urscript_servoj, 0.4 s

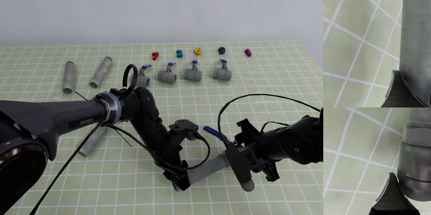R joints 25 88 -38 -2 23 -87, 270 -163 56, 39 14 -91, 82 39 41, 43. L joints -36 111 -70 -41 67 48, 200 -1 58, -44 -42 -79, -73 -34 59, 32. Camera 32 38 551, 62 0 -78, -2 -100 -2
servoj([0.4379, 1.5307, -0.6567, -0.0387, 0.4096, -1.5136]) # right
rq_move(146) # right
servoj([-0.6223, 1.9321, -1.2175, -0.7236, 1.1648, 0.8417]) # left
rq_move(173) # left

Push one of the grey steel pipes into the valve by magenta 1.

servoj([0.4390, 1.5771, -0.6183, -0.0321, 0.3155, -1.5066]) # right
rq_move(177) # right
servoj([-0.7885, 1.8208, -1.0960, -0.4993, 0.8407, 0.6435]) # left
rq_move(202) # left
